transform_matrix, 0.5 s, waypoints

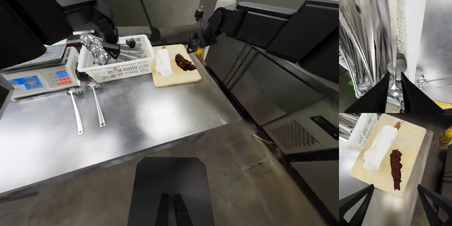R 766 -111 177, 47 32 -82, 58 -81 1, 99. L 743 326 146, 22 32 -92, -95 -13 -27, 25. Base. Camera 215 24 437, 50 0 -86, 1 -100 1
right matrix: 0.667 0.581 0.467 0.766 0.486 -0.814 0.320 -0.111 0.565 0.014 -0.825 0.177; gripper: 0.099
left matrix: 0.210 -0.953 0.217 0.743 -0.939 -0.135 0.317 0.326 -0.273 -0.270 -0.923 0.146; gripper: 0.025
base: 0.000 0.000 0.000

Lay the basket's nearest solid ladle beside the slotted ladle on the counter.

right matrix: 0.667 0.581 0.466 0.766 0.486 -0.813 0.319 -0.111 0.565 0.014 -0.825 0.177; gripper: 0.100
left matrix: 0.216 -0.952 0.215 0.746 -0.937 -0.141 0.319 0.333 -0.273 -0.270 -0.923 0.133; gripper: 0.026
